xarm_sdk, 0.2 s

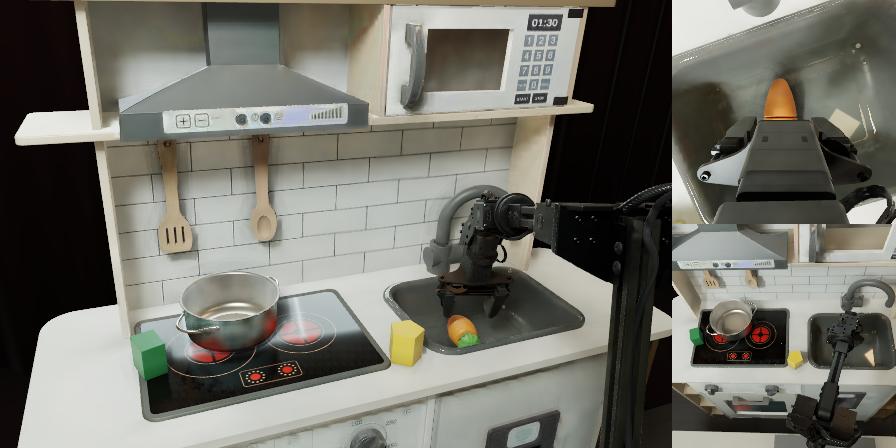R 354 -134 3, 23 -9 -97, -37 -93 0, 49. Camera -182 318 407, 84 -39 -39, -41 -91 2
arm.set_servo_cartesian([353.8, -133.9, 3.1, -179.8, -14.0, -22.0])
arm.set_gripper_position(833)

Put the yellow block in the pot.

arm.set_servo_cartesian([339.9, -107.1, 39.0, -180.1, -14.5, -22.0])
arm.set_gripper_position(850)
